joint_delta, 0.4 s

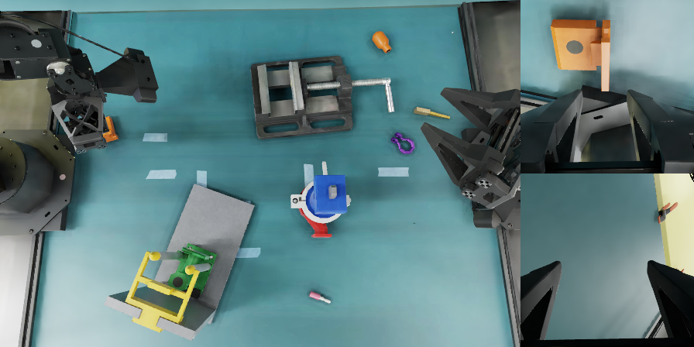R joints 49 -39 68 92 -81 132, 30 -218 257, 58 81 -9, -78 59 22, 61. L joints 26 -15 48 3 72 5, 86 313 90, -8 25 -96, -95 -32 -1, 32. Camera -142 2 673, 23 2 -97, -1 -100 -2

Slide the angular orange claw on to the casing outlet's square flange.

R500500500500500500501 L502523541503431509499
